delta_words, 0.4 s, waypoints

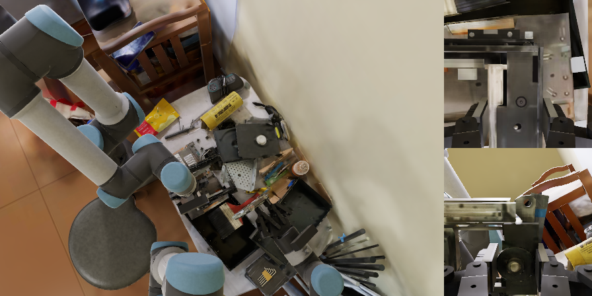R 118 1069 34, -60 0 80, 69 50 52, 28. L -99 1213 81, 8 99 -7, -90 4 -43, 38. Camera 1318, 0 98 19, 100 0 0

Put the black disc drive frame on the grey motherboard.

R close 28 L left 38 down 11 near 28 tipnear 2 ccw 7 close 38
